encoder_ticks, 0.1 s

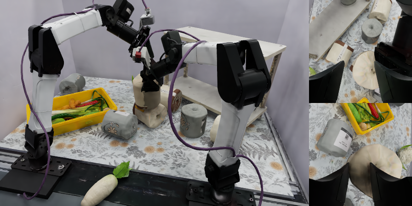R joints 35 88 73 -28 -41 -57, 288 2 221, 8 85 -52, 91 14 38, 40. L joints -28 111 121 -56 46 39, 364 -9 309, 9 -86 -50, -100 -7 -5, 64. Camera -446 -198 597, 84 18 -52, 21 -98 0
2447,3044,2877,1731,1581,1397,40,1725,3309,3426,1410,2574,2488,64

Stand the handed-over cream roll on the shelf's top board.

2447,3021,2885,1789,1581,1400,0,1727,3311,3425,1366,2503,2530,64
